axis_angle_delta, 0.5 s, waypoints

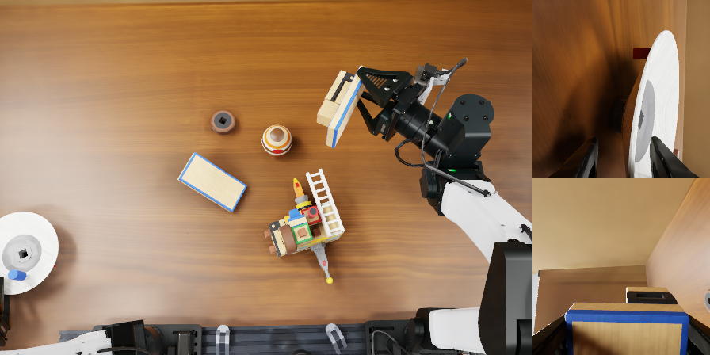R 412 -136 227, 68 72 -9, -7 -6 -100, 64. L 105 527 41, 90 -3 -43, 42 -15 89, 33. Camera 33 30 903, 31 0 -95, -2 -100 0

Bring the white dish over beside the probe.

right position: 0.0 0.0 0.0; gripper: 5.3
left position: 0.0 0.2 0.2; rotation: 0.99 0.11 0.05 1.3; gripper: 3.3
